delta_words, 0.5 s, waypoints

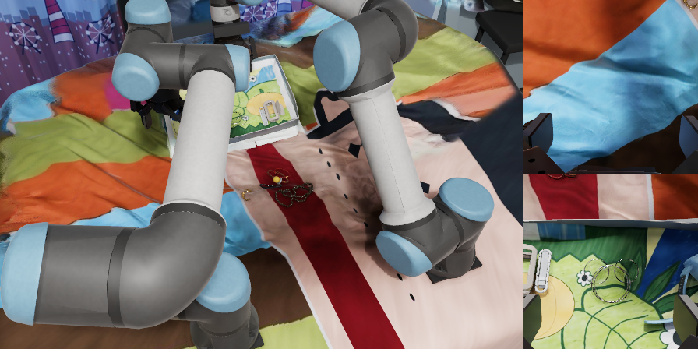R -81 902 1148, 8 95 -30, -97 0 -25, 85. L -202 778 803, -2 100 0, 94 2 -33, 85. Camera 1104, 0 76 66, 100 0 0

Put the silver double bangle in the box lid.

done
